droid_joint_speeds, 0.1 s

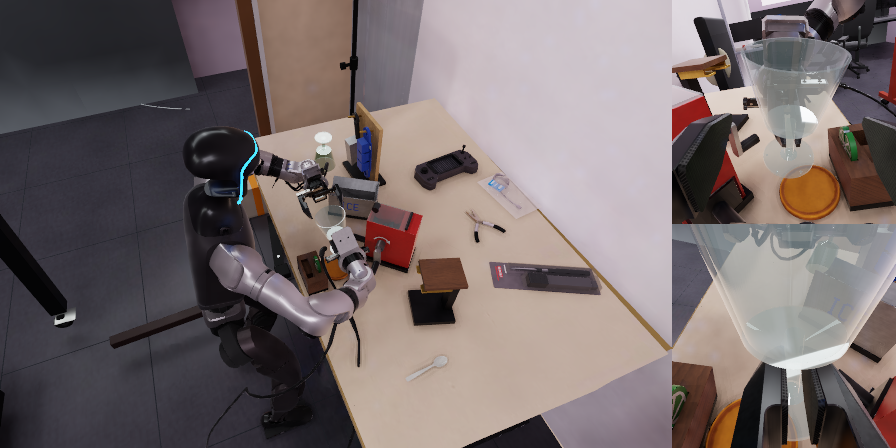R joints -67 -62 84 11 62 -32 46, 268 -22 109, 0 96 -26, 98 5 18, 11. L joints -48 57 -53 15 -67 -32 -65, 259 43 160, -5 -100 5, -98 4 -20, 81. Camera 29 -636 965, 23 60 -77, 93 -36 0

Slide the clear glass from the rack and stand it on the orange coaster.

[0.00, 0.00, 0.00, 0.01, 0.00, 0.00, 0.01, 1.00, -0.15, -0.10, -0.16, -0.29, 0.30, 0.15, 0.55, 0.00]
